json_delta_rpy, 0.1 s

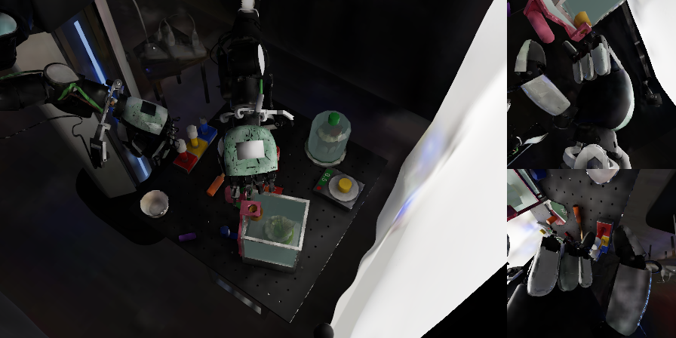R 254 -124 119, -12 24 -96, -86 -50 -2, 33, tips 42 103 68, 45 43 74, 24 75 5, 38 75 -8, 53 71 -22. L 478 -111 191, -35 -42 -84, 74 -67 3, 37, tips 20 -104 76, 22 -41 78, 16 -73 12, 32 -74 0, 49 -73 -10. Camera 724 -396 902, -28 41 -87, 82 57 0

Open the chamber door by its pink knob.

{"right": {"grip": 0.41}, "left": {"position": {"x": -0.6, "y": -1.0, "z": 0.3}, "rotation": {"roll": -0.2, "pitch": 0.3, "yaw": 0.2}, "grip": 0.46}}
